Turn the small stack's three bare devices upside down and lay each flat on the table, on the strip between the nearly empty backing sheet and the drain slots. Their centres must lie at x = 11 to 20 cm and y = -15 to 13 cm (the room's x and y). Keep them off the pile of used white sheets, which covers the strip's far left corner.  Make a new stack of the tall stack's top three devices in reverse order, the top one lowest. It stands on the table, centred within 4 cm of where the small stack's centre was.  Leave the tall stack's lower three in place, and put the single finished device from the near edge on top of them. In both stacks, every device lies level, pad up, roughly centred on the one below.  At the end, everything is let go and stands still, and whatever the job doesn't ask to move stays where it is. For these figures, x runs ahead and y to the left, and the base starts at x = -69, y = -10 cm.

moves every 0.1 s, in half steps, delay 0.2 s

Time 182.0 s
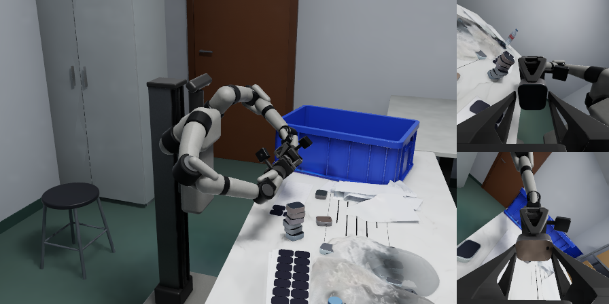C520 R554670679532500595567430477057e467645601 L553669678468500405433429522046e525629792

L502498499499500498460
L502498499500500500460
R500500500500500500527
R500500500500500500527
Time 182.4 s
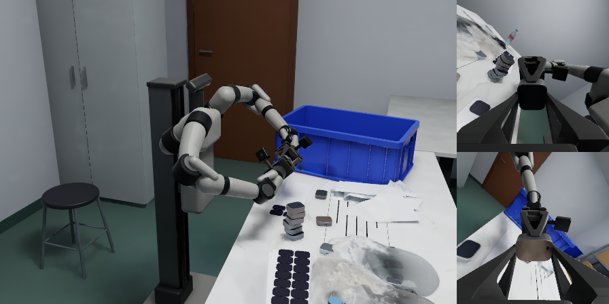C520 R554670679532500595567430477057e467645601 L553669678468500405433429522046e525629792

R500500500500500500524
R500500500500500500505
hold
hold
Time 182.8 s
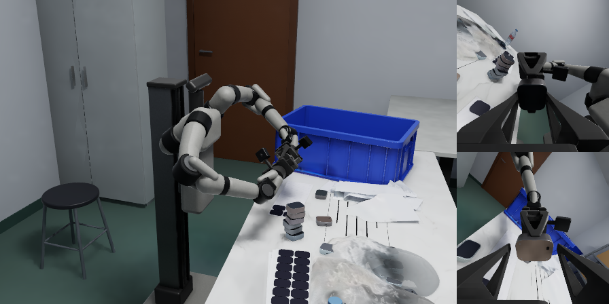C520 R554670679532500595567430477082e467645601 L553669678468500405433429522046e525629792

hold
R499502490 L503502509
R495502480 L507502519501502497490
R503508465489504506500 L519516525513508487490
R515520452479508514500 L534530531524512479490
R534524450467512520500 L545540520535518467490
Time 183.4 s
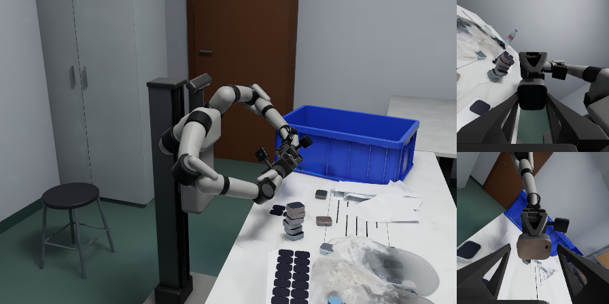C520 R553669678532501595568430478082e466642600 L555671681466504406433429521046e526628791

R544528455460512524500 L542546506541526460490
R547526458456512526500 L544548499544528457490
R546526456456512526500 L547548501544528457490
R545524459458512525500 L547550503544528457490
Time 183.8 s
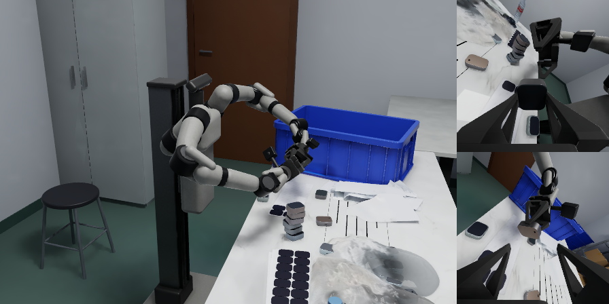C520 R561675669536532588578438490082e466635600 L565682685460541418418444512046e530627786

R546524463460512524500 L549548502543526458490
R546522467460510524500 L547548501545526459490
R545522465458510525500 L546554503546528461490
R547524465458510525500 L545554501545528459490
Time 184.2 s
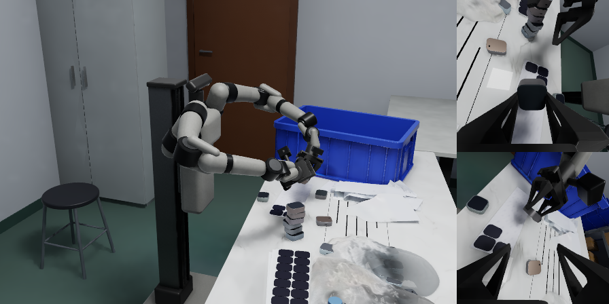C520 R570680660534563570588453499082e470629602 L576693687465576445407467513046e538626776

R546524467460510524500 L547552503547526458490
R546530467458510525500 L547550503547526458490
R546532467458510525500 L549548500545526459490
R546532467460510524500 L536548500534520469490
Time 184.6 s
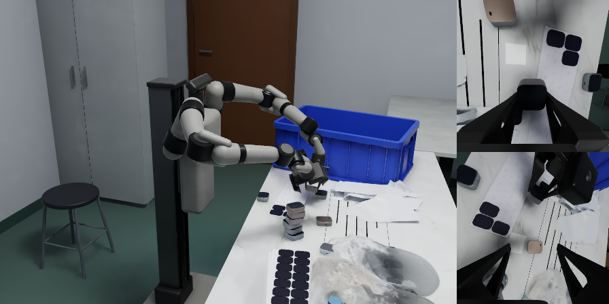C520 R579687652525586545596471503082e481626606 L586705690484597480403489523046e543626764

R546532467460508524500 L525546498524516479490
R544532468458508525500 L515540499513508489490
R545530472460510525500 L508532499504502494490
R535520484470506517500 L504522501
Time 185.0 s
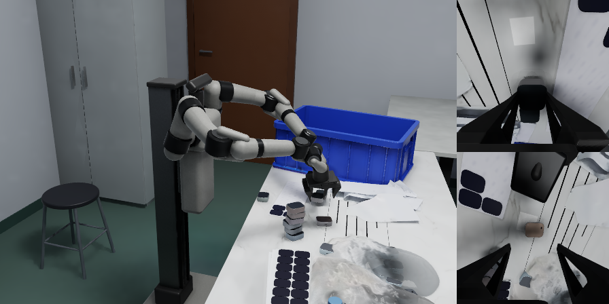C520 R588694643509598516600491501082e495626615 L591714689498600499406498533046e545627754

R525514491481502511500 L503516503
R511506494489502506500 L506508504
R504502494 L506506504
R501500496 L506506504
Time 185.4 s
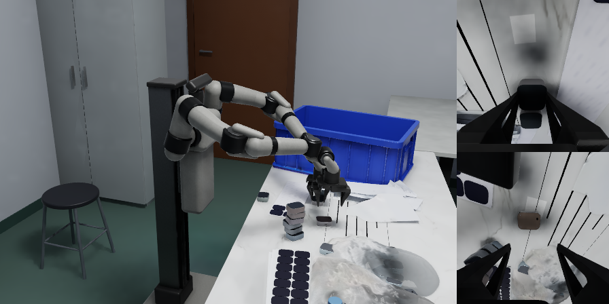C520 R593697641500600501600500498082e505627623 L592716689499600499406499533046e546628753

R501500496 L506506504
R501500496 L506506504
R501500496 L501504502
R501500496
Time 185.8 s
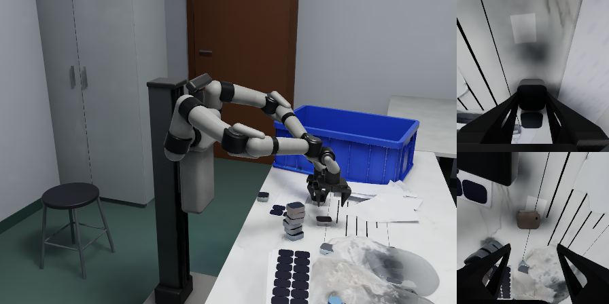C520 R593697640500600501600500498082e505627623 L592716690500600499406500533046e546629753

hold
hold
hold
hold
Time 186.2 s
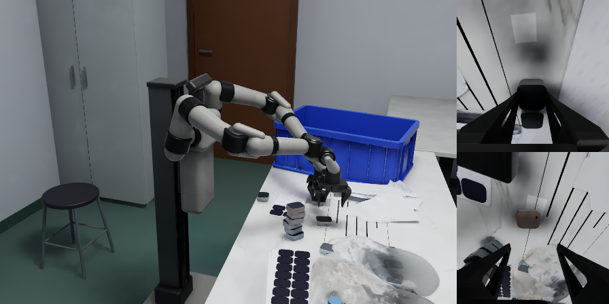C520 R593697640500600500600500498082e505627623 L592716690500600499406500533046e546629753

L500502500500500500527
L500502500500500500527
L500500500501500502524
L500498500500500500506
hold
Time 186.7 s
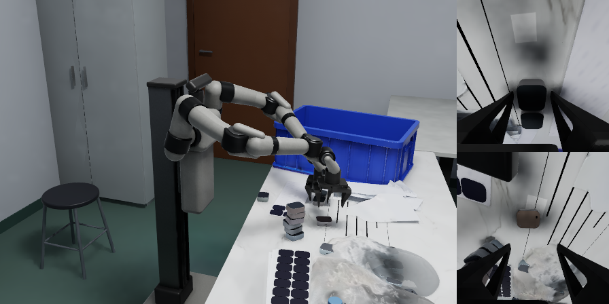C520 R593697640500600500600500498082e505627623 L592717690500600500405500533071e546629753

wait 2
L503490508
L505482515
L501462527496498506500
L498446537489494512500
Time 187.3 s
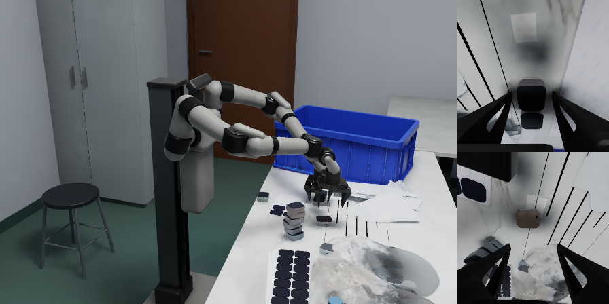C520 R593697640500600500600500498082e505627623 L593716690500600500406501533071e545628755

L479440526474486524500
L463440515462480532500
L449446511456478538500
L446456515457476542500
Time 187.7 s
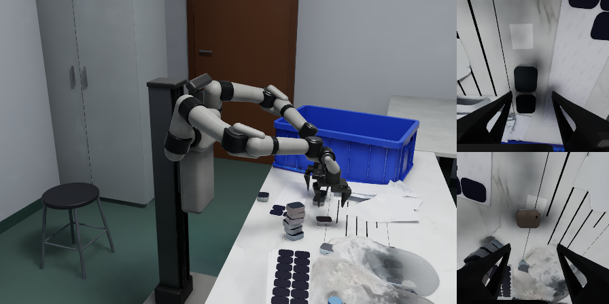C520 R593697640500600500600500498082e505626624 L589704695488598483404492526071e542624765

Re503490508 L448456509457476542500
R501502502e503488508 L452450502455478541500
R501510510 L454446497454478539500
R496522518 L456448496456478538500
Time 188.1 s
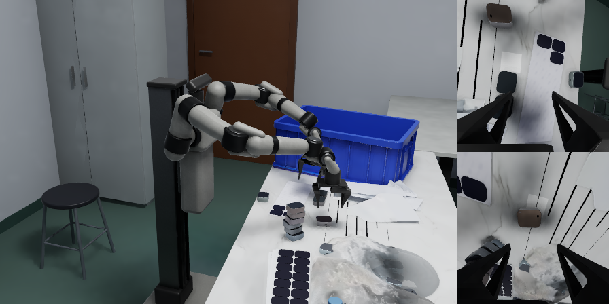C520 R592698639499600499600501497082e505626624 L578694695467580451406470516071e536623778

R488544525 L459448493456476538500
R481562532503502501500 L463448492456476538500
R481568532 L466446493456476538500
R486564526 L466446493456476537500
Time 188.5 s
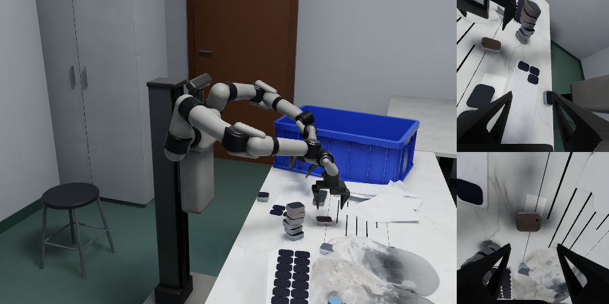C520 R592704642501600499600499496082e506628624 L568684693457549424416448514071e529624787

R491556518 L466448495457474536500
R493550511 L465454497460476537500
R495536504 L477468500471482527500
R496524495 L485476499479488518500
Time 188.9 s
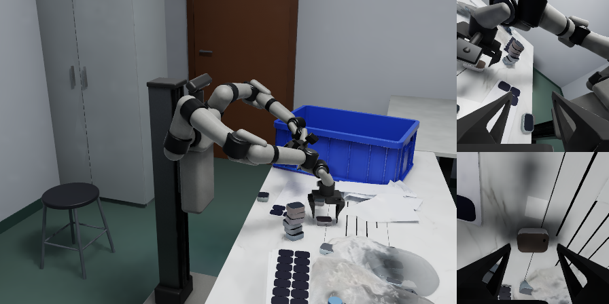C520 R590714647500600500600500497082e507633625 L560672691463512408429433520071e524624792

R498514494 L496486499489492510500
R499508496 L500494500495496504500
R497506499 L503496501
R497506499 L502496499
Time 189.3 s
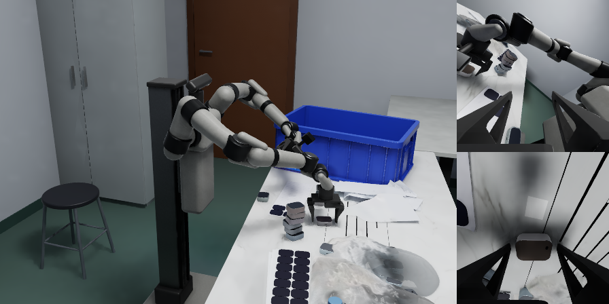C520 R590716647500600500600500496082e507634625 L558670691467501406433429522071e521624794

R497506499 L502496499
R497506499 L502496499
R499504498
hold
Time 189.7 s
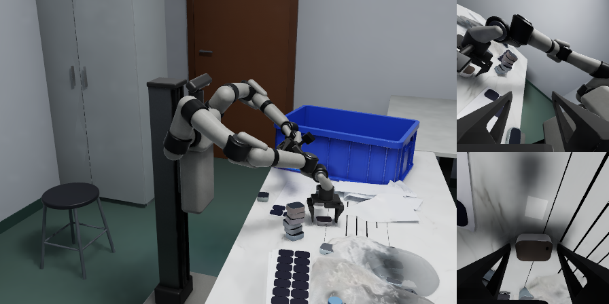C520 R590717646500600500600500496082e507634625 L558670691468501405433429522071e521624794

hold
hold
hold
hold
